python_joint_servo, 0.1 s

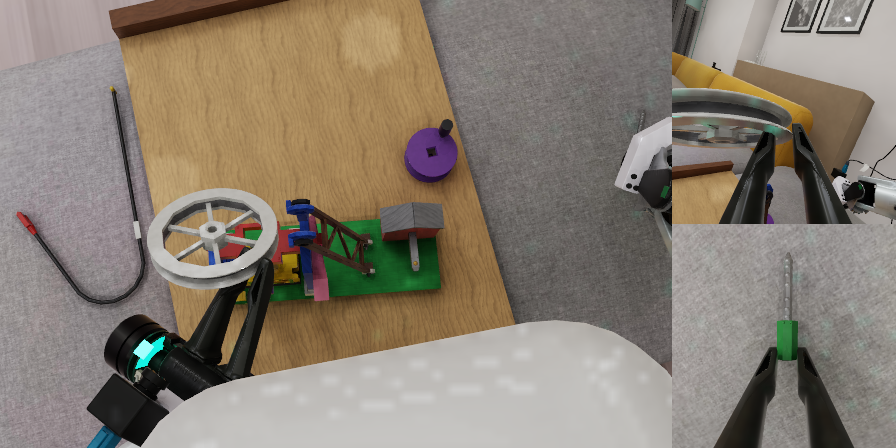R joints -32 -45 32 37 72 -18 38, 312 -343 34, 40 -10 -91, -45 -89 -10, 12. L joints -16 46 -48 -45 -53 24 -19, 238 57 306, 77 -54 34, -64 -68 36, 11. Camera 163 17 781, 19 -4 -98, -20 -98 0
right.servo_j([-0.567, -0.784, 0.563, 0.647, 1.261, -0.315, 0.671])
right.gripper.move(0.012)
left.servo_j([-0.280, 0.800, -0.842, -0.784, -0.925, 0.413, -0.330])
left.gripper.move(0.011)

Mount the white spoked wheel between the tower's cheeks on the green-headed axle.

right.servo_j([-0.500, -0.817, 0.528, 0.521, 1.303, -0.359, 0.681])
right.gripper.move(0.000)
left.servo_j([-0.272, 0.760, -0.817, -0.810, -1.015, 0.424, -0.313])
left.gripper.move(0.000)
